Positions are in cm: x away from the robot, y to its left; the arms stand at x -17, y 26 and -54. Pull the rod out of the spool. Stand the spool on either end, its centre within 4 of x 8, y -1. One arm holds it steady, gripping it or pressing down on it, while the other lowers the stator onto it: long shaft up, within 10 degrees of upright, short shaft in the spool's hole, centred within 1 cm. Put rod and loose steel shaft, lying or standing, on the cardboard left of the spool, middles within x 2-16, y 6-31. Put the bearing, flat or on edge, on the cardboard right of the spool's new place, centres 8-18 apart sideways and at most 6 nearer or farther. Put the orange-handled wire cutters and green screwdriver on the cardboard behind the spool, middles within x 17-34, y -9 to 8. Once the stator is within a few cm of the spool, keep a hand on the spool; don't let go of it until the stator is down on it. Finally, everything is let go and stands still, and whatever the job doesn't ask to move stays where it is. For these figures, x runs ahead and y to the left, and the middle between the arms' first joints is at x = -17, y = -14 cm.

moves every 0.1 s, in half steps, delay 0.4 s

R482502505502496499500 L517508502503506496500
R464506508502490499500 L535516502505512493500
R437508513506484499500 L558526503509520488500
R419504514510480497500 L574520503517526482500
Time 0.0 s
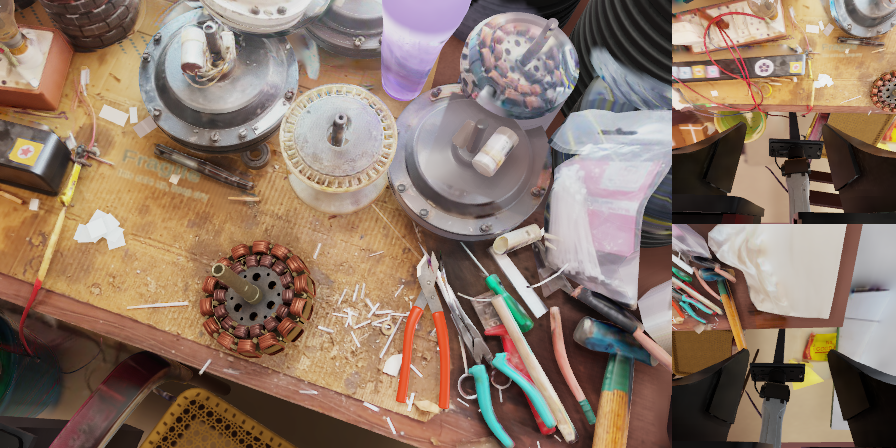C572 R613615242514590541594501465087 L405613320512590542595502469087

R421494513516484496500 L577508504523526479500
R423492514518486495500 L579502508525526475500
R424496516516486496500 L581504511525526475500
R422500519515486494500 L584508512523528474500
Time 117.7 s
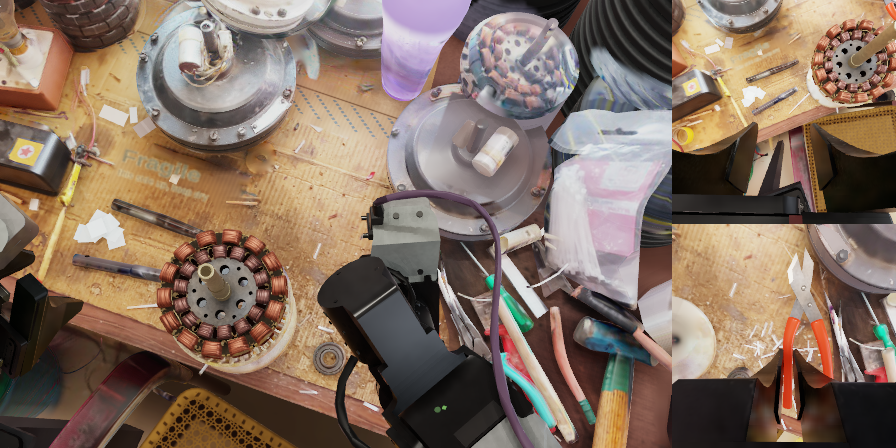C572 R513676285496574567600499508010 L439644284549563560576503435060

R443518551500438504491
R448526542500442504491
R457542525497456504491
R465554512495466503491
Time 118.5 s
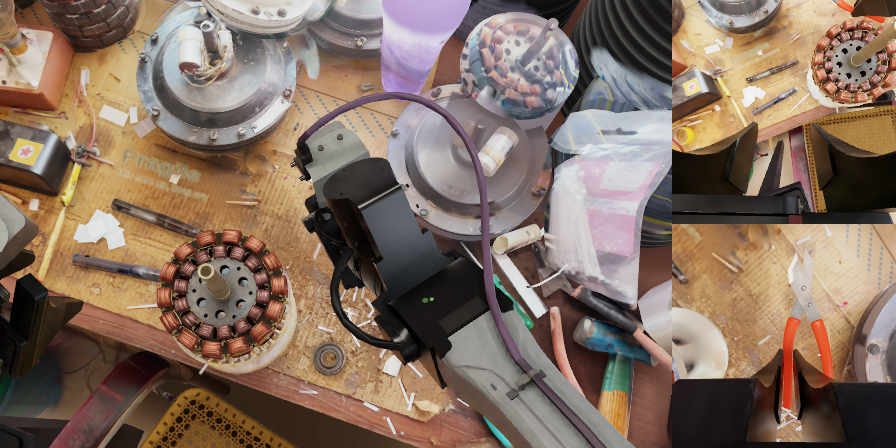C572 R500679304465573559584498553010 L439644284549563560576503435060

R477508508502486508491
R477508508502486508491
R480510509502488508491
R480510509502488508491
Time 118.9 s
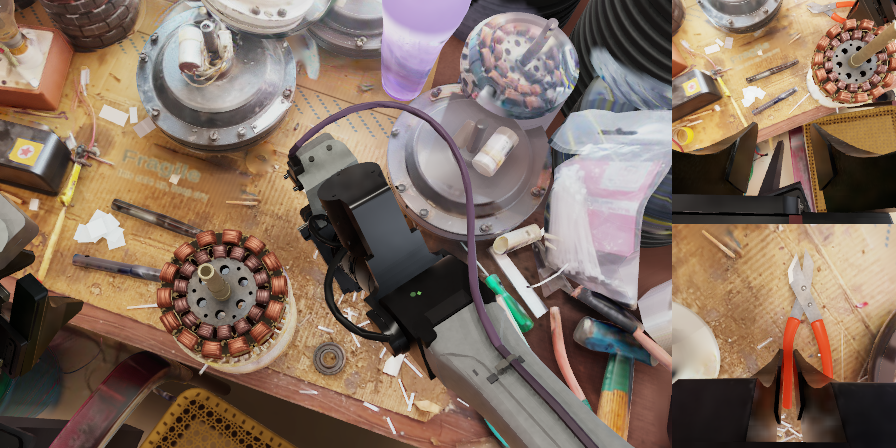C572 R500685304464575555582498557010 L439644284549563560576503435060

R482510505500490509517
R488510499498492505517
R496510497497494504515
R503510496
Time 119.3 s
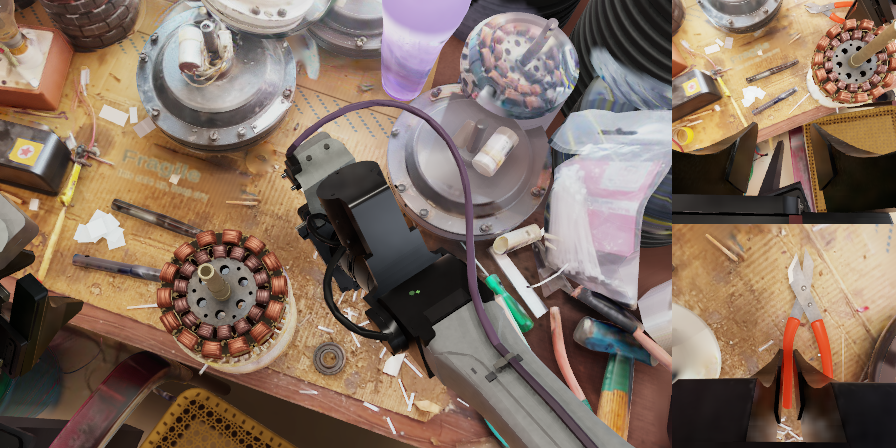C572 R498685304462574555581498558010 L439644284549563560576503435060

R505510497
R507510496
R507510496
R510494493
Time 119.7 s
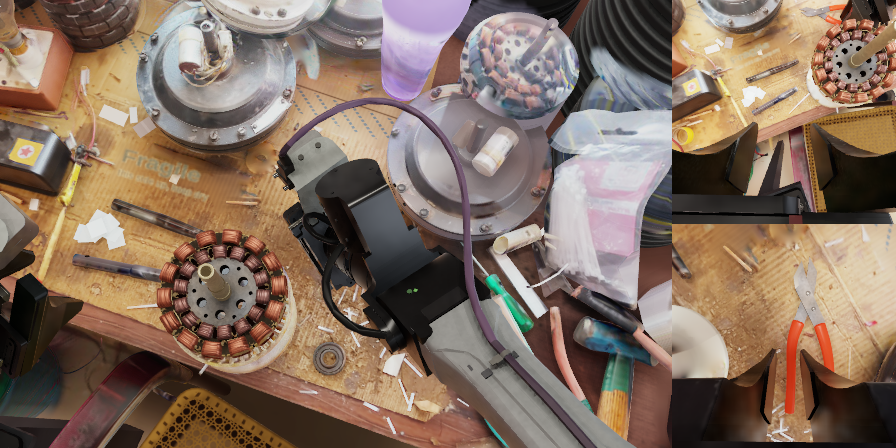C572 R496685305457572554579500562026 L439644284549563560576503435060

R512478489
R522452486498504496500
R534424479
R560414472503504496500
R581402470507506496500
R575402475513504500500
R573404484519504501508
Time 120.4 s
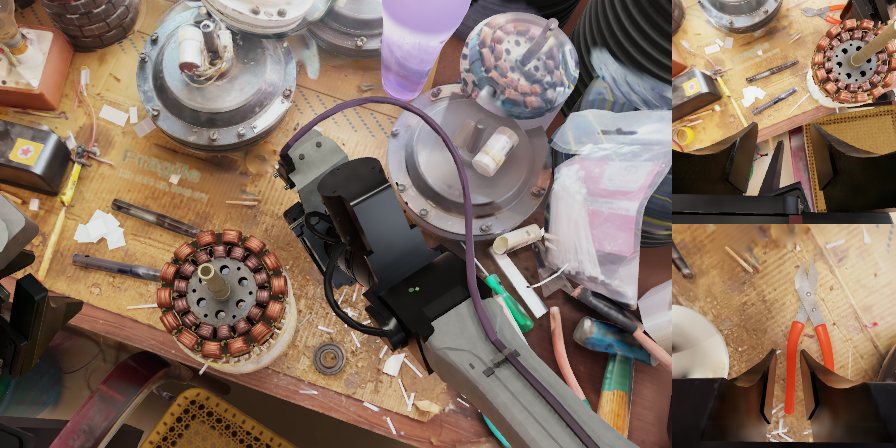C572 R496685305456572554578501562026 L439644284549563560576503435060

R573414484523502501508
R574422485523502501504
R578422492527502504500
R575420500528500505500
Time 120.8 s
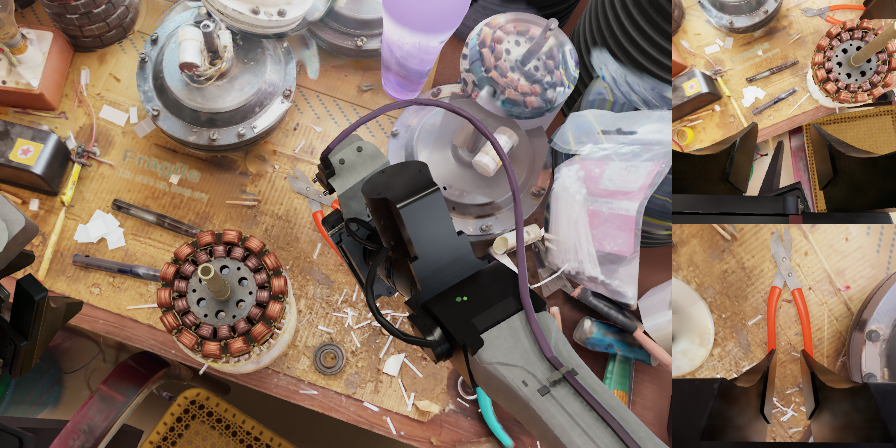C572 R508680301460574554580499560027 L439644284549563560576503435060

R571424501528500505500
R543428504526498506500
R531440504522496507500
R525448505519496506500
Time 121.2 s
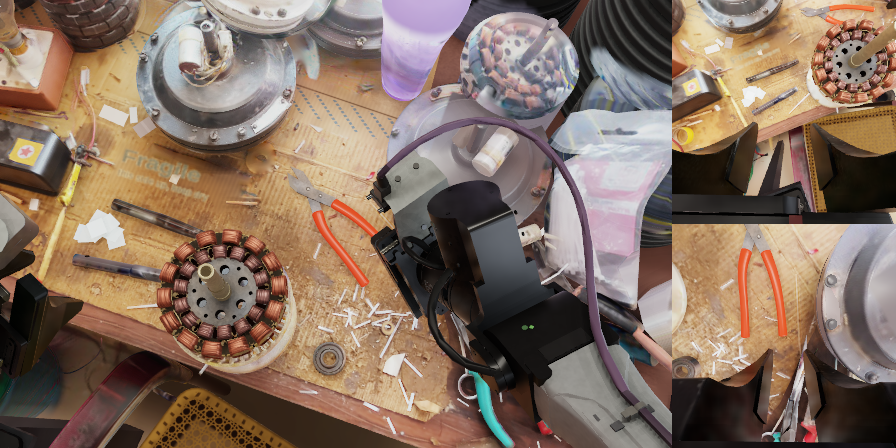C572 R519678297463574556581496558033 L439644284549563560576503435060

R526454502516496505500
R527454504516498505500
R521448505517498507500
R514446504517496507500
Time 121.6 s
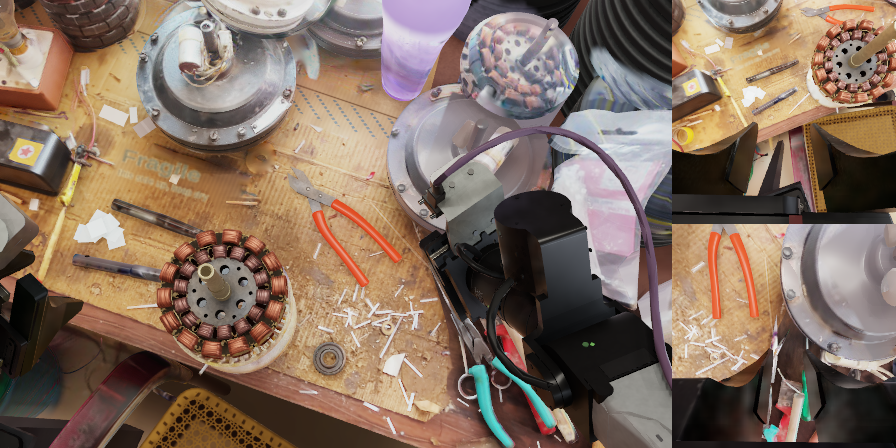C572 R531676297464571561582493557033 L439644284549563560576503435060

R509444504517496507500
R509446504516496505500
R511448503516498505500
R510448501516498505500
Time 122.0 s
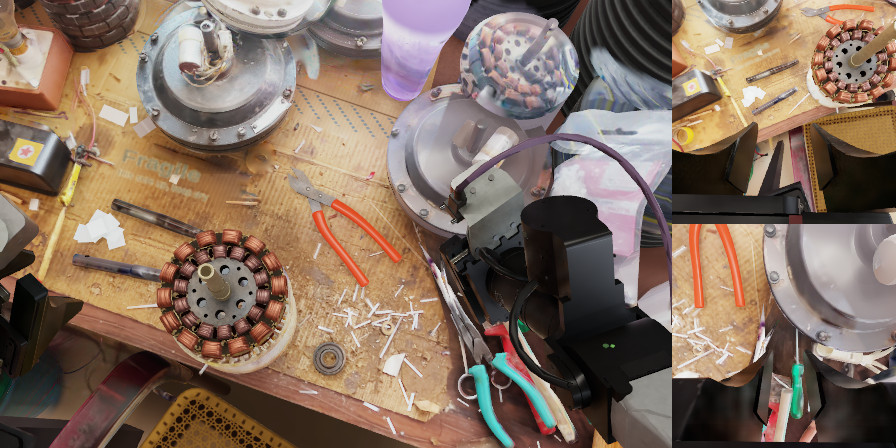C572 R536678297464571560582493557033 L439644284549563560576503435060

R505446502516498505500
R501442502516498505500
R497440504516498505500
R497440504516498505500
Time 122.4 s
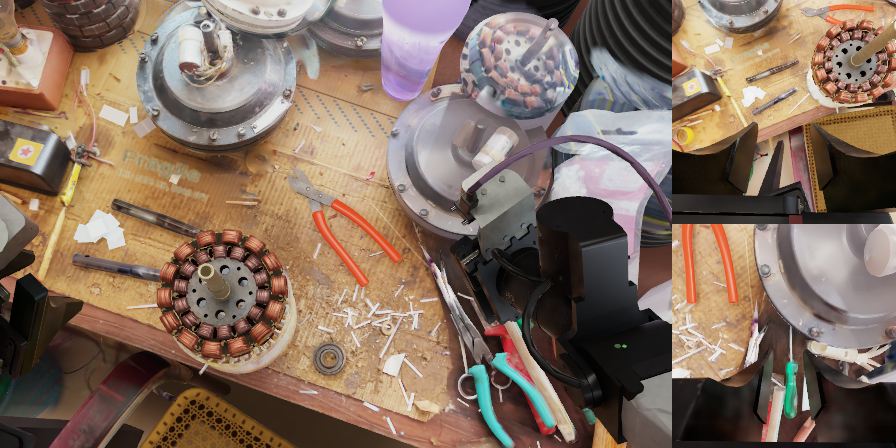C572 R538679297463570561581493558033 L439644284549563560576503435060

R497442504514500504500
R496444502514500504500
R497448504514500504500
R498462501511500503500
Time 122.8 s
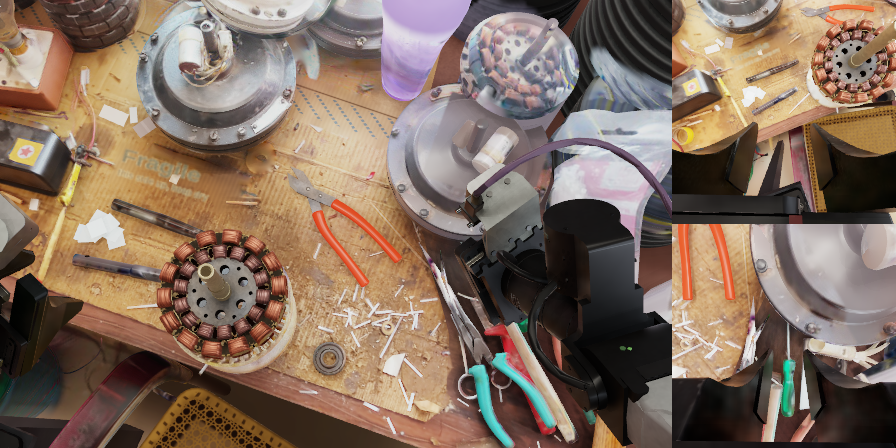C572 R539679297462570561581493558033 L439644284549563560576503435060

R498482501
hold
R499506498
R499506498
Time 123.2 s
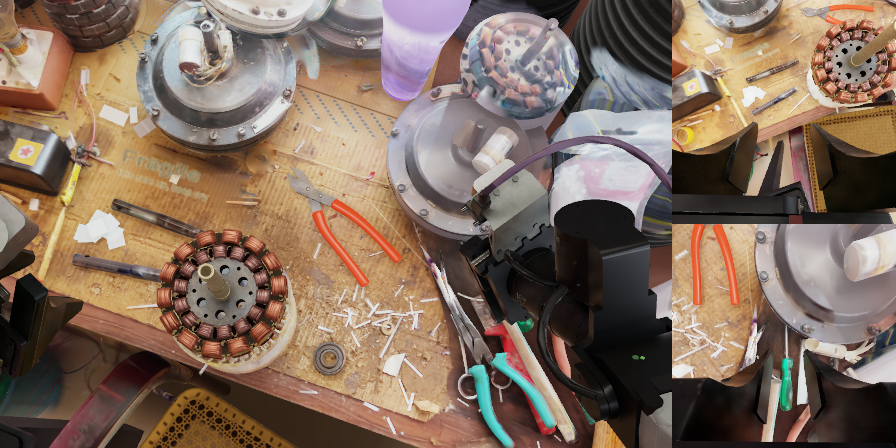C572 R539673297461566564581491558033 L439644284549563560576503435060

R499504498
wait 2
R496514500497500499491
R493526499497500499491
R492540502496500497485
R492552502496502497490
R493562504494502497494
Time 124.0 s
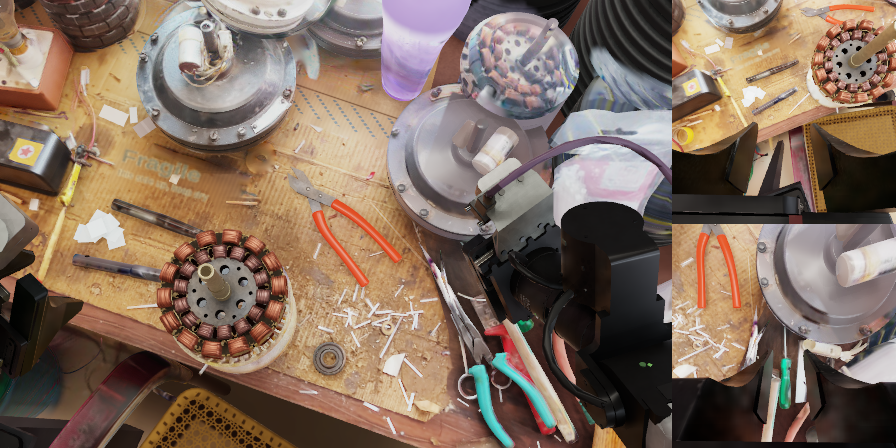C572 R539672297461565566581491558032 L439644284549563561576503435060

R492568502494502497500
R494566506494502497500
R492562506
R493558508
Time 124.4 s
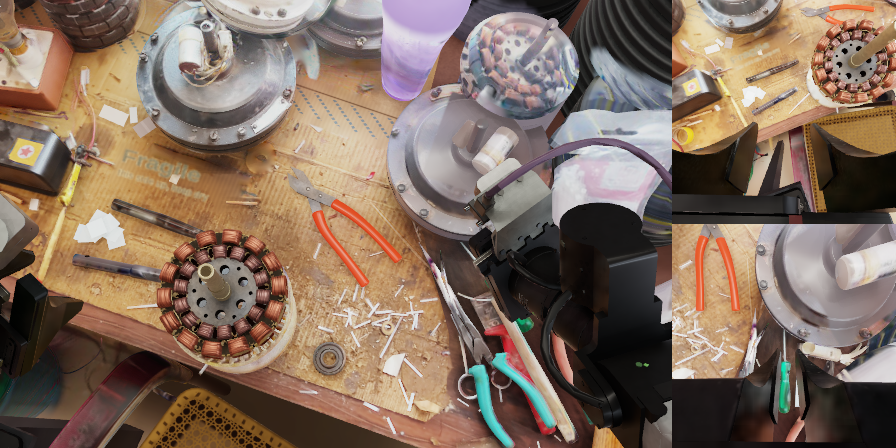C572 R538673298461563567581490558015 L439644284549563561576503435060

R492556506
R495546503
R496538500
R496532497
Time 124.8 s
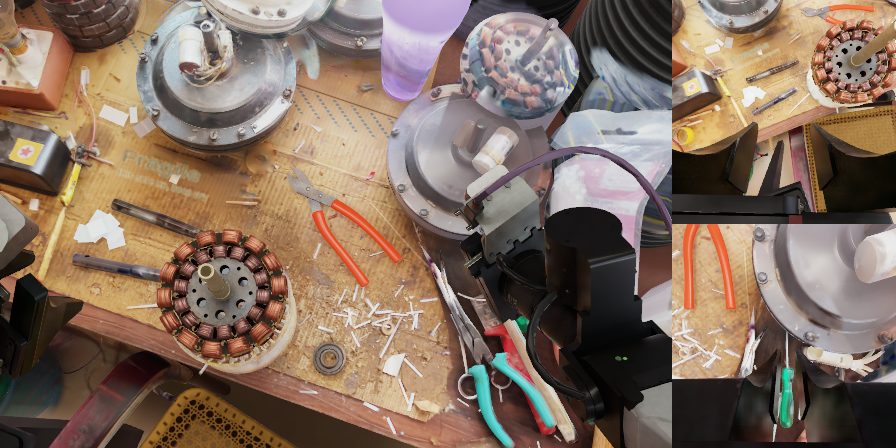C572 R537679299461564566581490558015 L439644284549563561576503435060

R498532496495502496500
R497534495494502497500
R499534494494502497500
R501532493494502497485
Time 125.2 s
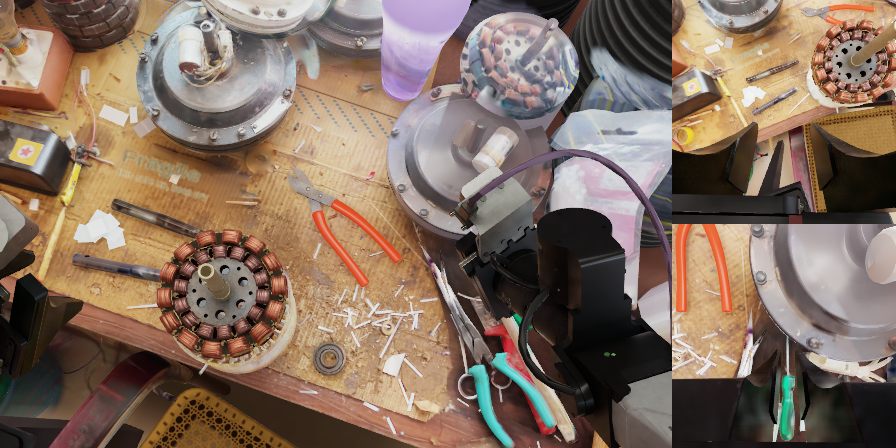C572 R537682300460564566581490558015 L439644284549563561576503435060

R503520496496502497485
R502508499497504499494
R504508498
R504508498
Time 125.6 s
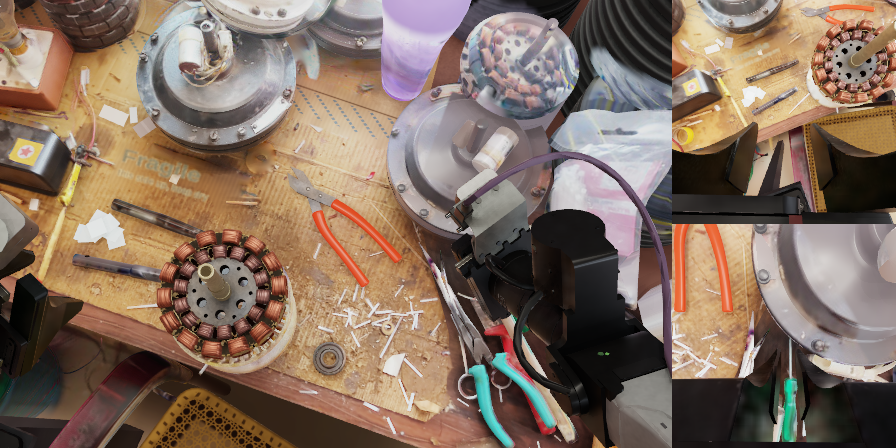C572 R536684300460565565580491559011 L439644284549563561576503435060

R504508498
R503508496
R503508496
R505502497497490499499
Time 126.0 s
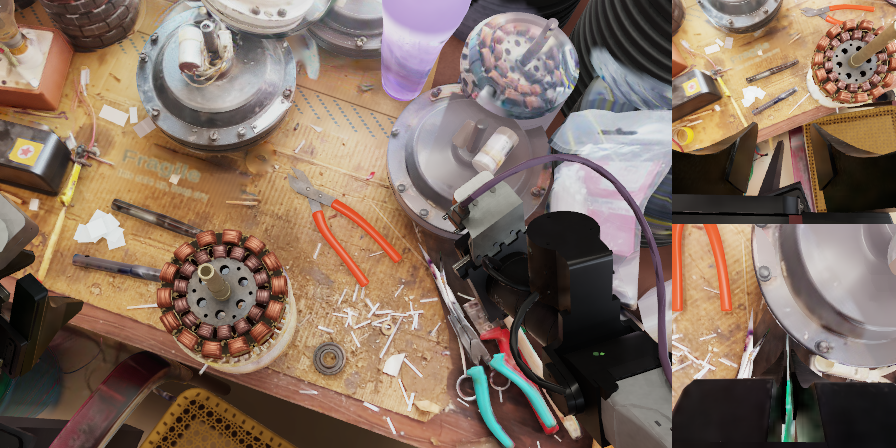C572 R536685300461565565581490558002 L439644284549563561576503435060

R507496496499480498499
R509488491499474498499
R512480484498470496499
R517468477498474496499
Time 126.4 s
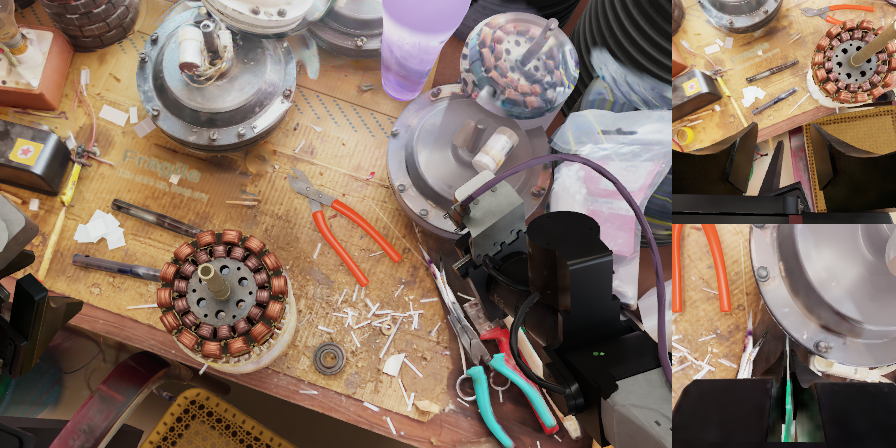C572 R536685300461565566581490558002 L439644284549563561576503435060

R522456470496480497499
R521434468496486497499
R517412473500488500499
R507400483504490503499
